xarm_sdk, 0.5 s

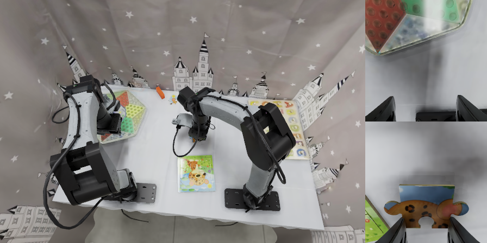R 233 -27 53, -4 -4 -100, 97 -24 -3, 38. L 189 306 131, -2 0 -100, 0 -100 0, 55. Camera -120 20 827, 47 3 -88, 6 -100 0
right.set_servo_cartesian([233.4, -27.0, 52.5, -178.3, 2.9, 76.0])
right.set_gripper_position(331)
left.set_servo_cartesian([188.8, 305.6, 131.3, 179.8, 1.0, 0.1])
left.set_gripper_position(478)

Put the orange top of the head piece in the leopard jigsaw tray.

right.set_servo_cartesian([99.5, -7.3, 61.3, -179.9, 0.5, 143.4])
right.set_gripper_position(301)
left.set_servo_cartesian([188.8, 305.5, 131.2, 179.8, 1.0, 0.1])
left.set_gripper_position(472)
